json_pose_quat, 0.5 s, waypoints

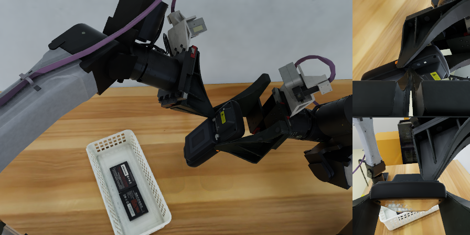R 192 -38 288, 4 97 23, 100 -2 -8, 75. L 224 -21 296, -3 -87 -50, -45 -44 78, 0. Camera -64 74 723, 54 -7 -84, -7 -100 3
{"right": {"position": [0.192, -0.038, 0.288], "rotation": [0.565, -0.467, -0.410, -0.543], "gripper": 0.075}, "left": {"position": [0.224, -0.021, 0.296], "rotation": [0.490, 0.841, -0.206, 0.101], "gripper": 0.000}}

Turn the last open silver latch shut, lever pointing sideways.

{"right": {"position": [0.193, -0.036, 0.288], "rotation": [0.565, -0.462, -0.412, -0.546], "gripper": 0.034}, "left": {"position": [0.226, -0.019, 0.288], "rotation": [0.500, 0.865, -0.038, -0.004]}}
